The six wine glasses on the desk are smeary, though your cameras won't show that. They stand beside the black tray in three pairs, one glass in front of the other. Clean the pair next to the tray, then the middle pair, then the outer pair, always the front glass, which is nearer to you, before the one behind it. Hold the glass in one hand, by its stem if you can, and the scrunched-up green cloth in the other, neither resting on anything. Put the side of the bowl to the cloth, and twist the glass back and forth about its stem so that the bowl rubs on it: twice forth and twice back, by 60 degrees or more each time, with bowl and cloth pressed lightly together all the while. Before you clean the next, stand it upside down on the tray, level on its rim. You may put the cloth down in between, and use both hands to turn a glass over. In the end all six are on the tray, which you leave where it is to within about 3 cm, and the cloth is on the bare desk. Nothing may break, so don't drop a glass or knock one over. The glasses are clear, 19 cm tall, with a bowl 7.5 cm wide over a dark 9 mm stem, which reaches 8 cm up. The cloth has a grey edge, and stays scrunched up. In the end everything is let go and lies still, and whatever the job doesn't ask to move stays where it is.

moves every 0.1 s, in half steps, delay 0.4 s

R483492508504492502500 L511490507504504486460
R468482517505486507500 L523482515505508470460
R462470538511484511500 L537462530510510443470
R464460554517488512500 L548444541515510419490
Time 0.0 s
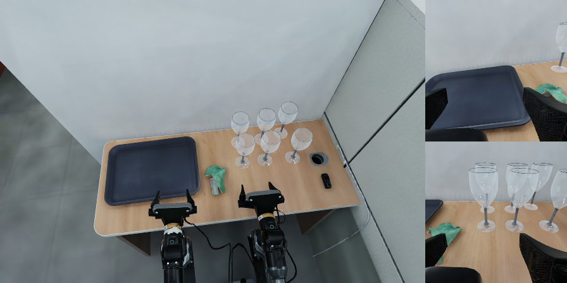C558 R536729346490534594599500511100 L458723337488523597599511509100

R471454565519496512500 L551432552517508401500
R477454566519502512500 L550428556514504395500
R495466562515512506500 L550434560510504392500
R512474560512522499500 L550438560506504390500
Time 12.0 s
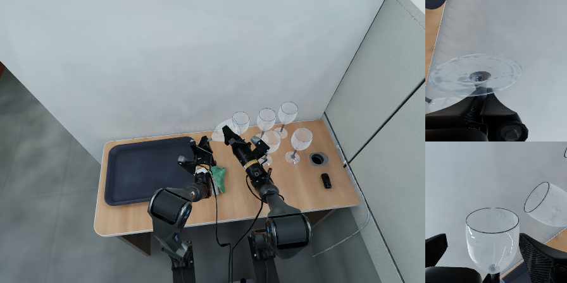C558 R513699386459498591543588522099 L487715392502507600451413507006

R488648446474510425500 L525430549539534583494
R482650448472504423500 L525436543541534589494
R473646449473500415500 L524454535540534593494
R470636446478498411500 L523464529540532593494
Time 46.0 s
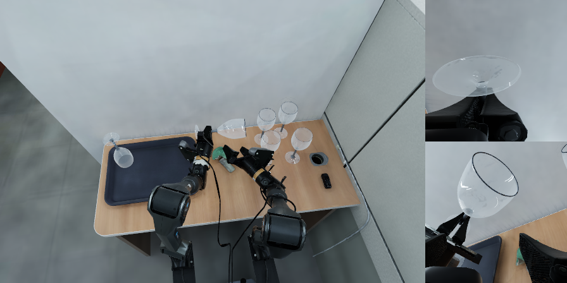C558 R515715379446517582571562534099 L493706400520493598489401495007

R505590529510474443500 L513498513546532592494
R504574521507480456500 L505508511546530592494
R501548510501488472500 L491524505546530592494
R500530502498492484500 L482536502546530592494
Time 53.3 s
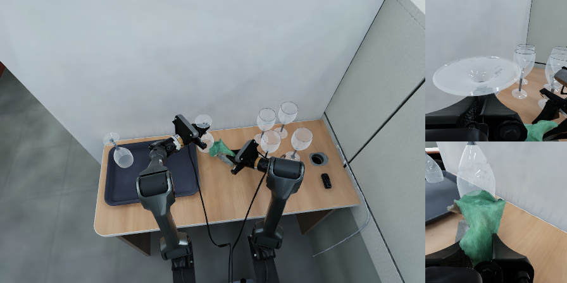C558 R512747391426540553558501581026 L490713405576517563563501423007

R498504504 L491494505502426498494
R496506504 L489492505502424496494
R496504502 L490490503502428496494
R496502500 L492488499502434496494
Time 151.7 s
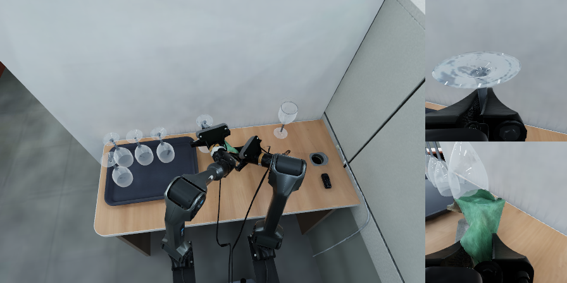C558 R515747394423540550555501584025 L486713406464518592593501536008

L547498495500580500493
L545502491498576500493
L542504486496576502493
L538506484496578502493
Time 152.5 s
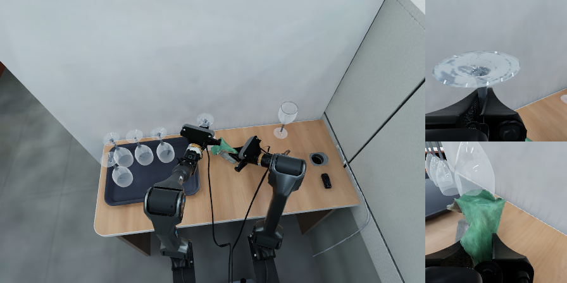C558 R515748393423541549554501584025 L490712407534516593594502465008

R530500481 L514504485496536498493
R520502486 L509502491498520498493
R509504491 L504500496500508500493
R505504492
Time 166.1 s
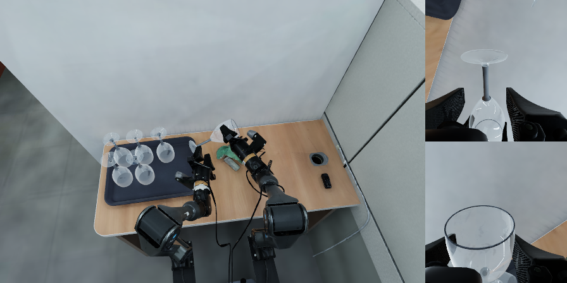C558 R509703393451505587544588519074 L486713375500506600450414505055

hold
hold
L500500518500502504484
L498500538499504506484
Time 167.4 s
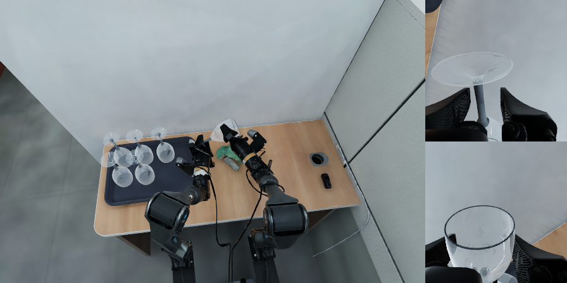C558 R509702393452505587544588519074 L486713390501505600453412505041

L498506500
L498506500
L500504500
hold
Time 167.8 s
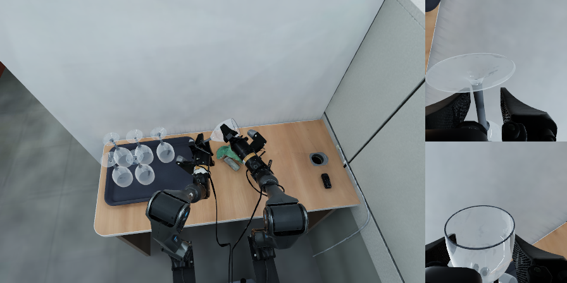C558 R509702393452505587544588519074 L486714391502505600454412505041

hold
L500500500500500500460
L500500500500500500460
L500500500500500500474
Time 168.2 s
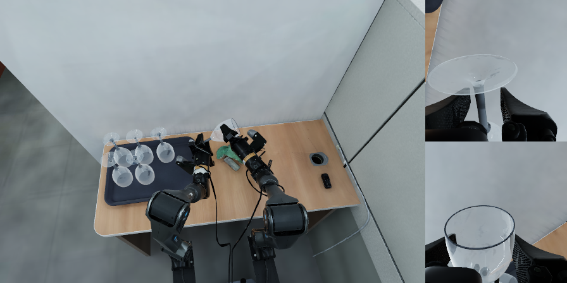C558 R509702393452505587544588519074 L486714391502506600453412506041

L500498500500500500494
L500498500500500500494
L500498500500500500494
hold
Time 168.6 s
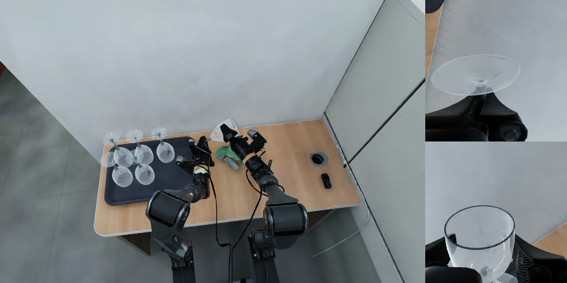C558 R509702393452505587544588519074 L486714391502506600453412507007

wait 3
R500502500500500498527
R500502500500498498527 L498500500
R512500483502498498518
R524498464 L496492500
R533506437 L498490500
R537520422494498495500 L498492500
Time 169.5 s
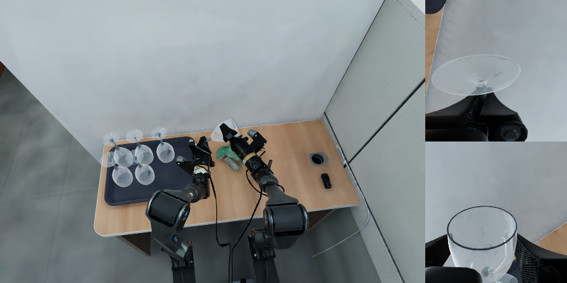C558 R509702393452505587543588519082 L486715391502507600454412507007

R523552418497496474500 L509478511511506511494
R509578420501492452500 L520468520515514524494
R497602431505488432500 L540450537525526547494
R494612441509484418500 L555438548531534566494
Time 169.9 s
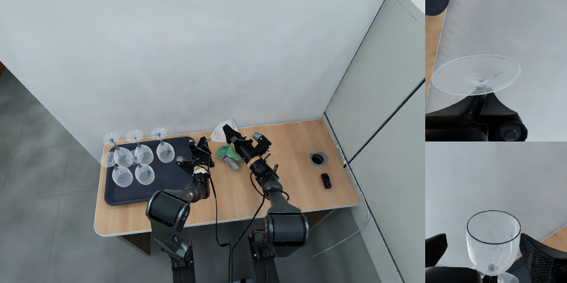C558 R513699387452502588544587522099 L486716391502508600454412509007

R501612476512476413500 L561434551540538579494
R509610509514472409500 L561440547543540587494
R517612542513468415500 L554454538543538589494
R521612563515464419500 L549464530544536591494
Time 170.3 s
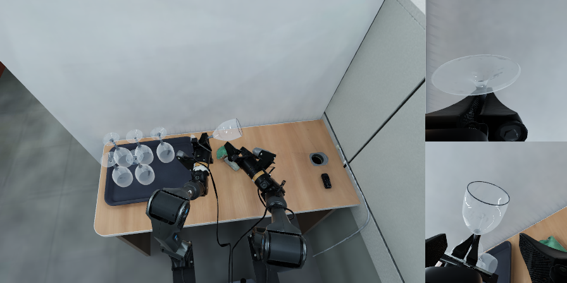C558 R515709375450512586563573527099 L489711395510501599468405504007

R525606569515462433500 L538478522544534591494
R525604565514464443500 L530488517546532592494
R519588546511470459500 L521504514546530592494
R513572530507478471500 L511514511546530590494
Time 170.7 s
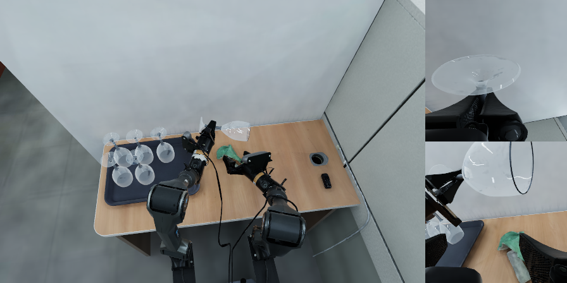C558 R516723376447528580582539541099 L496703402531490594508401487007

R507544511502486484500 L499528506545530589494
R502526502499492494500 L488538503545530589494
R500516496 L476546501541530587494
R501514494 L468552500539528583494
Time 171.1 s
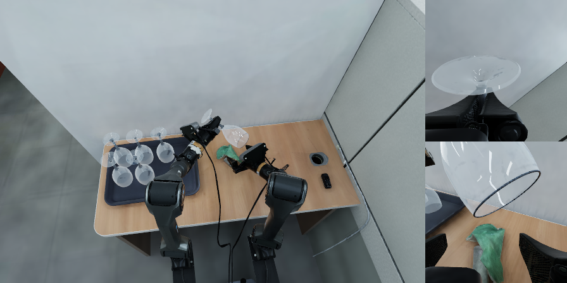C558 R521738387443540572580507559099 L501701405555490583549423459007

R501514494 L470544499529522564494
R501514494 L474536499523516549494
R498512496 L484520502513510526494
R498508496 L491508505507504511494
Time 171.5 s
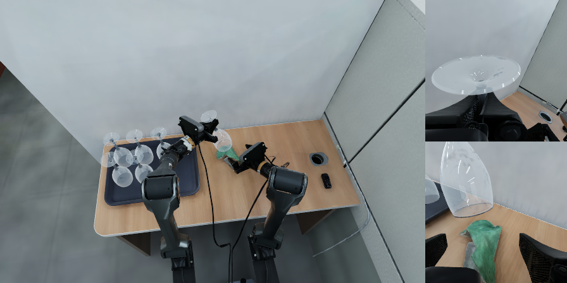C558 R521742389442541570577500564099 L498707406572506569567473431007

R500504498 L495500506
L497496508
L497494508
L497496508
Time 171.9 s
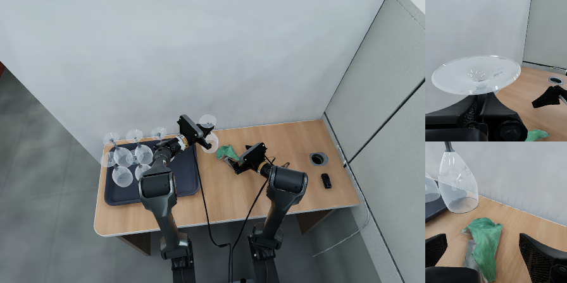C558 R521743389441542569576501565099 L495713405576518562563499422007

L497496508
L497498506
L498498504
L498498504
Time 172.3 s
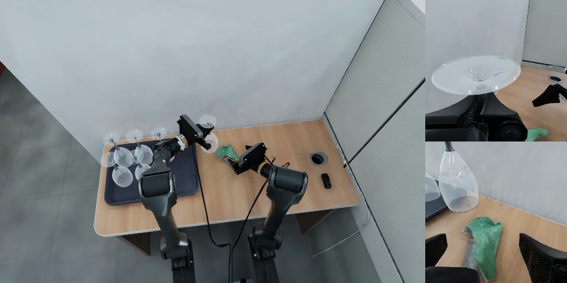C558 R521744389441542569576501565099 L495713405577518562562500422007

hold
hold
hold
hold
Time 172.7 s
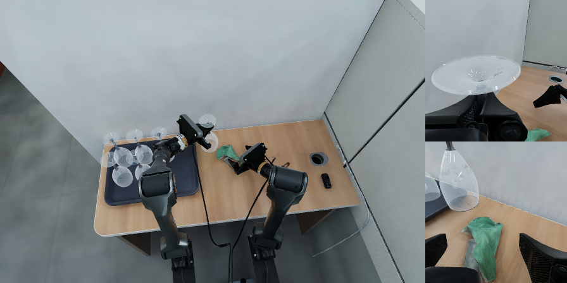C558 R521744389441542569576501565099 L494713405577517562563500422007

R498522504492502495492
R495542508487502489492
R497566512478502481485
R498578518475502475485
R500568516478504477485
R501556512482504482485
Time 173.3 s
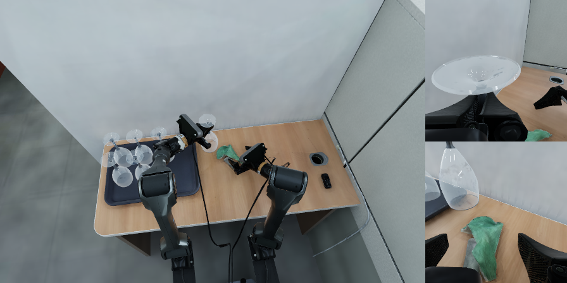C558 R521745389441544568576502565094 L494713405576517562563500422007

R503532508489504489486
R503514506495502493492
R503504506
R501502506
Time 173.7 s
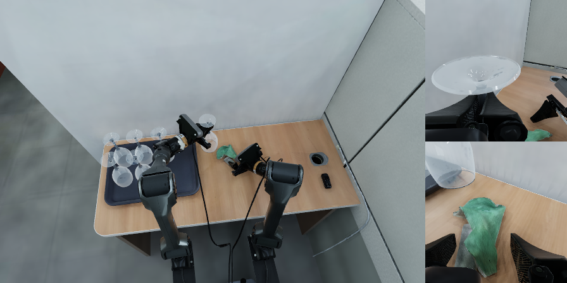C558 R520755390446557562576502565075 L494713405576517562563500423007

R502502504
R502502504
R502502504
hold
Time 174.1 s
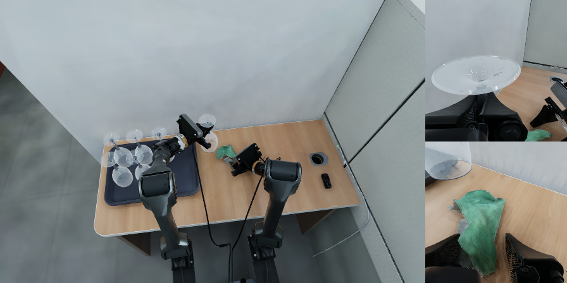C558 R520759390448561560577502564061 L494713405576517562563500423007

hold
hold
hold
R500500500500502500460
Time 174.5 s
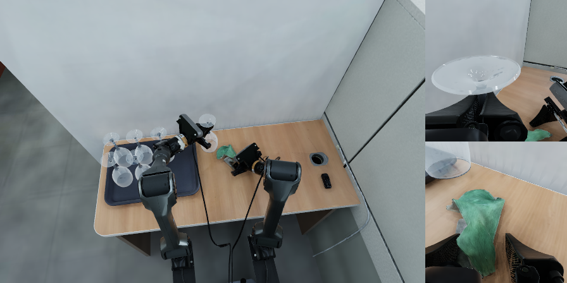C558 R521759391449562560577501564061 L494713405576517562563500423007

R500498500500502500460
R500500500500500500460
R500500498500500500470
R500500498500500500472
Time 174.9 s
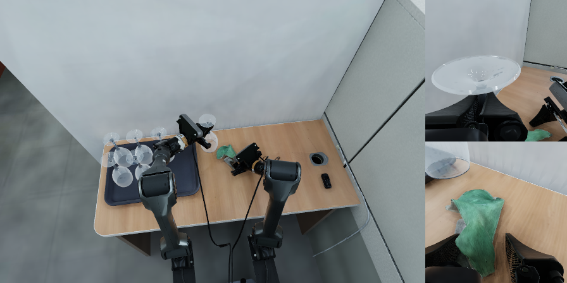C558 R521759391449562560577501564054 L494713405576517562563500423007

R500500498500500500473
R500482498500498500473
R500464496
R507472489502488498490
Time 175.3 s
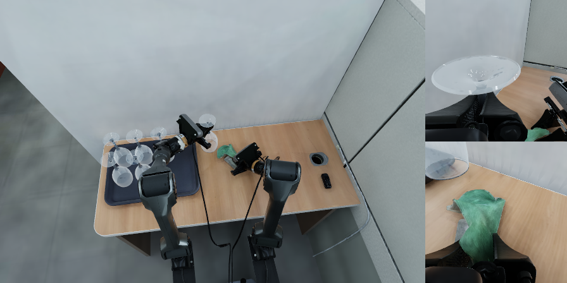C558 R521759391450562560577501563028 L494713405576517562563500423007

R512486485508476497490
R514496485512468501490
R506496487517464508490
R492472499520464520490
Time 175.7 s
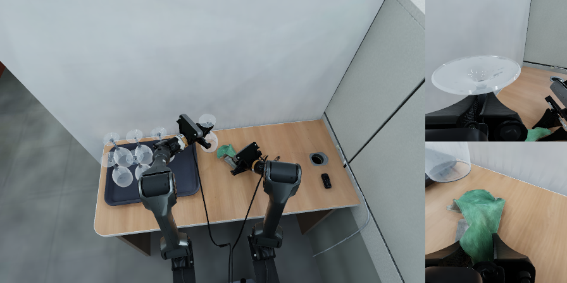C558 R520757390449562559577502564027 L494713406576517562563500423007

R481450508523466529490
R480442514521474530490
R483446510515480528490
R489466505508488517490
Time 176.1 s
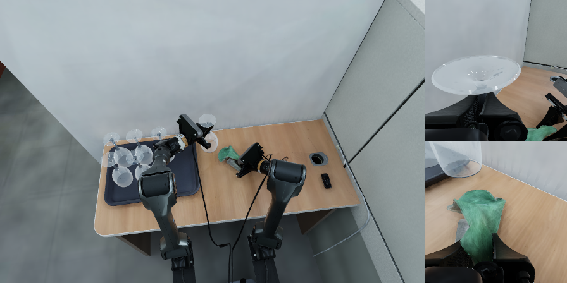C558 R523757388440559554567500575027 L494713406576517562563500423007

R494480501505494511490
R496490498501496506490
R498494498
R500494500
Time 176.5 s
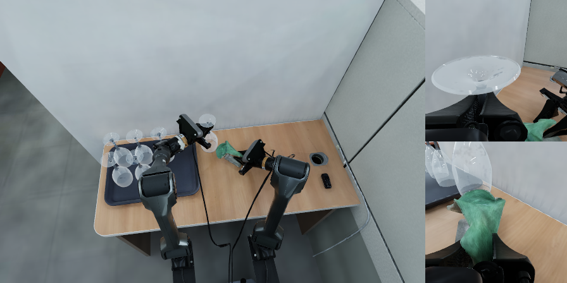C558 R520750390426544550556500583027 L494713406576517562563500423007

R500494500
R500494500
R498496500
hold
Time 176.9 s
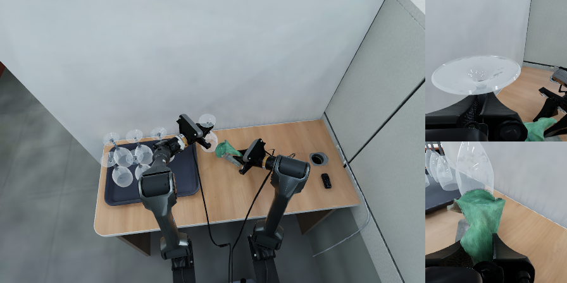C558 R520748390424542549555501584027 L494713406576517562563500423007

hold
hold
hold
R489500507
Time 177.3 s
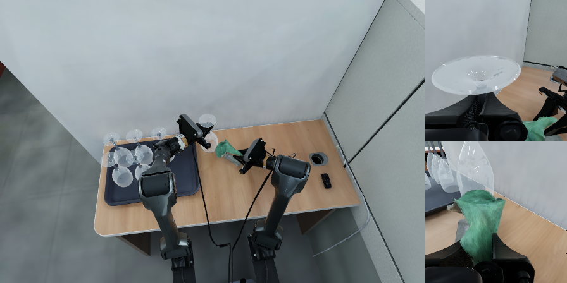C558 R520748390423541549554501584026 L494713406576517562563500423007

R476500514
R472500517
R470502519
R482504516 L498500502500488500494
R491504511 L496500502498476498494
R497504508 L494500501498452498494
R497504506 L492498503500434498494
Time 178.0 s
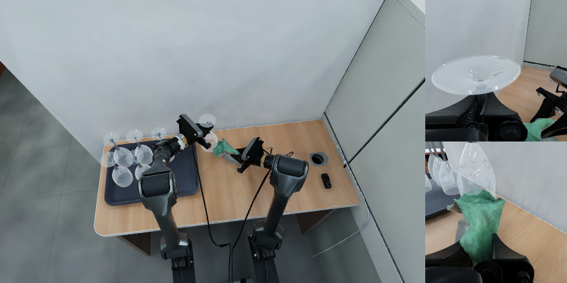C558 R516747392422540548553502585026 L494713406576517563564500423007

R498502504 L492498501500426498494
R496502502 L492496501500426498494
R496500500 L492494497500432496494
L492494495500438498494
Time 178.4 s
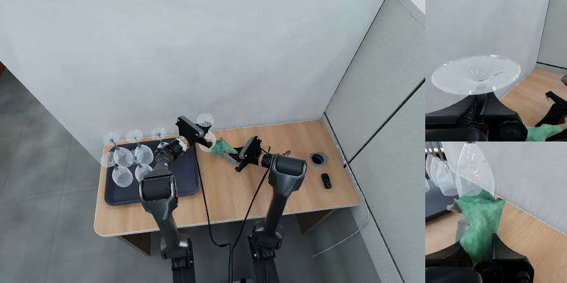C558 R515747393422540549554502584026 L492713407567518572573500432007

L493494493500438498494
L493494493500436498494
L495492491502430498494
L501492492502426496494
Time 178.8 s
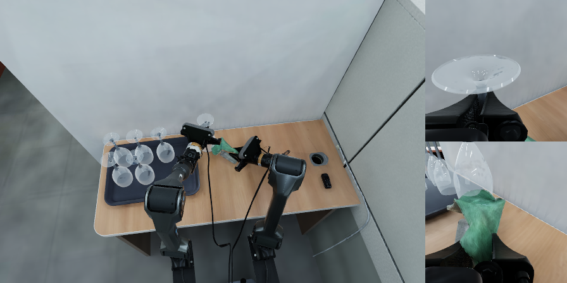C558 R515748394423541549555502584026 L490714408531518593595501469007

L507492491502438498494
L511494489500454498494
L519494492502490500494
L527494495502518500494
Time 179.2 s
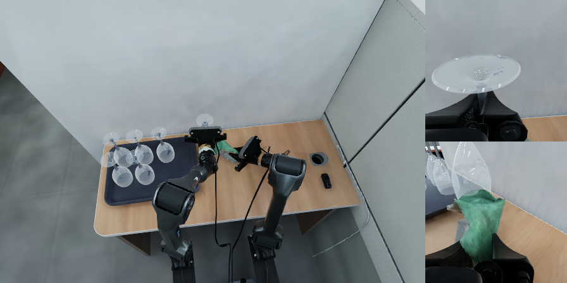C558 R515748394424541550555501583025 L487714408494519598600501506007

L538494498502552500494
L545496497502576500494
L547496495502584500494
L547500491500584502494
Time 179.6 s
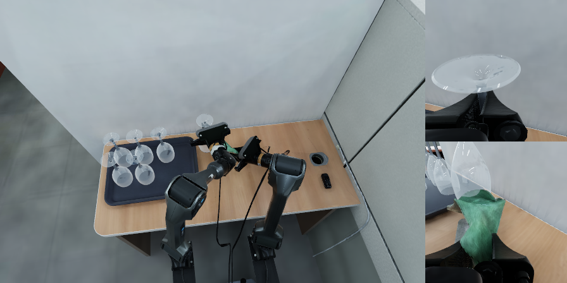C558 R515748394424541549555501584025 L486713407465518592593501536007

L545502489498580502494
L542504484496576502494
L540506480496576504494
L537508478496578504494
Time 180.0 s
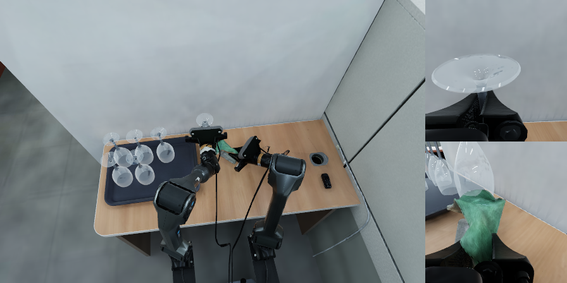C558 R515748393423541549554502584025 L488712408496516599600500504007

L535504478498584502494
L533504477498590502493
L525502477498576500493
L517502476498560500493
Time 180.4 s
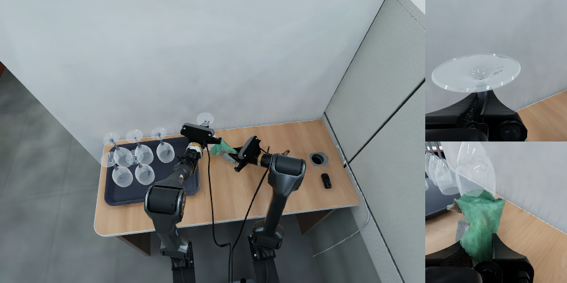C558 R515748393423541549554502584025 L490713408533517593594501466007

L510500481498524500493
L507500487498496500493
L501500494498462498493
L494500497500438498493
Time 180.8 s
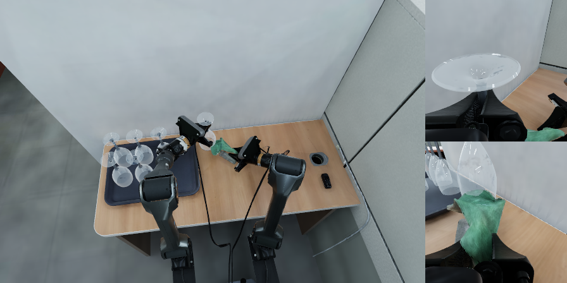C558 R515748393423541549554501584025 L492713408567517572573501431007

L494498499500428498493
L494498499500426496493
L494496497500432496493
L494496495500436496493
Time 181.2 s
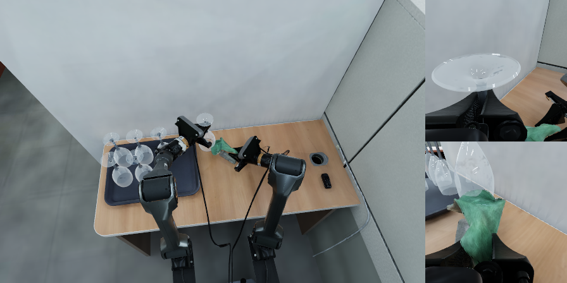C558 R515748393423541549554501584025 L491713407563518576577501436007

L493494493500436498493
L493494491500434498493
L497492492500430498493
L501492492502426498493
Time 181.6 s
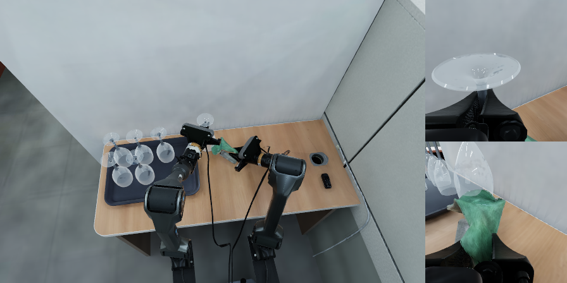C558 R515748394423541550555501584025 L489714408527518595596500473007

L507494491502440498493
L511496489500454498493
L517496492500490500493
L525494495502518500493
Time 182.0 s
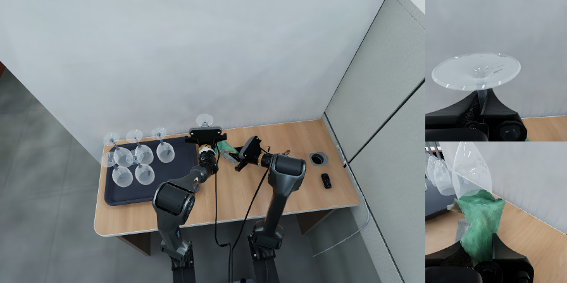C558 R515748394424541550555501584025 L487714408488518598599500512007

L536494498502552500493
L543494497502574500493
L545496497502584502493
L545498493500586504493
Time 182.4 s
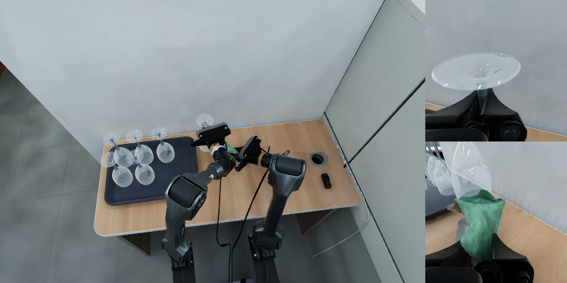C558 R515748394423541550555501584025 L486713407465518592593500536007

L543502489498580504493
L540504484498576504493
L536506480498576502493
L535506478496578502493
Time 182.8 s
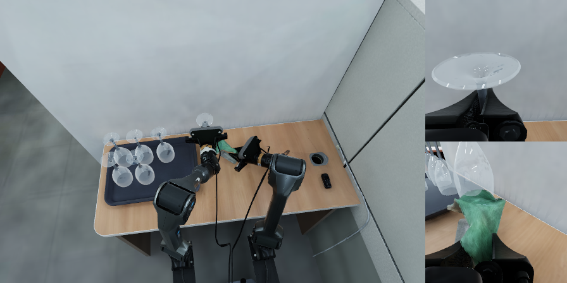C558 R515748394423541549555501584025 L487713408491516598600499509007

L532504479498582502493
L530502479498588502493
R517500492 L524502479498576502493
R532500481 L517502478498560502493
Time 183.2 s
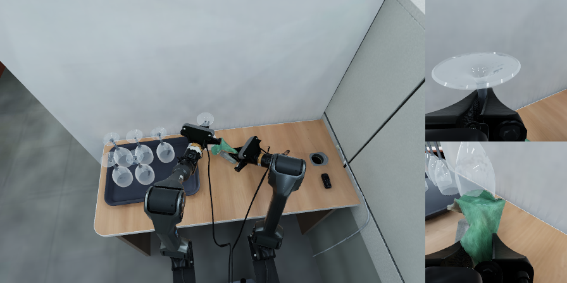C558 R515748393423541549554502584025 L490713408534517593594501466008

R530502481 L512502479498536500493
R522502486 L510500485500520500493
R509502493 L507498489500508500493
R505502494 L503498492
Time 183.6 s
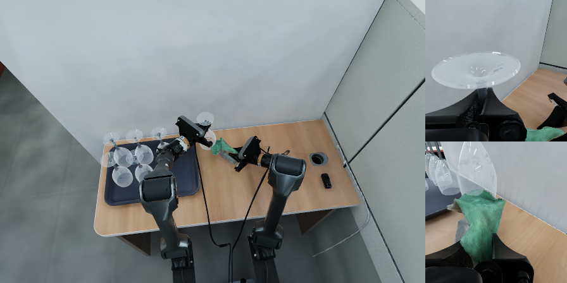C558 R515748393423541549554502584025 L491713407568518572573501431008

R505502494 L503498494
R505502494 L503498494
R504502496 L503498494
L500498496
